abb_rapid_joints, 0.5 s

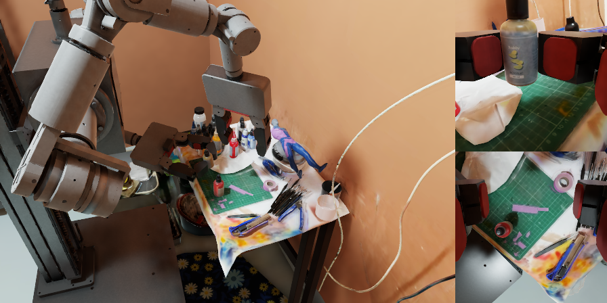R joints 52 110 98 72 23 53 -38, 441 -48 210, 21 22 -95, 72 -70 0, 106. L joints 79 60 15 -92 96 65 -105, 352 30 80, 79 -61 -7, -59 -74 -33, 3. Camera 139 -895 884, 22 75 -62, 96 -27 0
T_ROB_R: MoveAbsJ [51.8,109.7,98.1,71.5,22.5,53.3,-37.5], vmax, fine, tool0;
T_ROB_R: g_MoveTo 106.0;
T_ROB_L: MoveAbsJ [78.7,59.6,14.9,-92.3,96.2,65.5,-104.7], vmax, fine, tool0;
T_ROB_L: g_MoveTo 2.5;

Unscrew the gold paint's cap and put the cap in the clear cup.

T_ROB_R: MoveAbsJ [57.8,112.6,103.7,78.3,23.9,50.2,-13.7], vmax, fine, tool0;
T_ROB_L: MoveAbsJ [77.3,59.4,15.6,-93.4,94.7,65.1,-103.4], vmax, fine, tool0;
T_ROB_L: g_MoveTo 0.0;
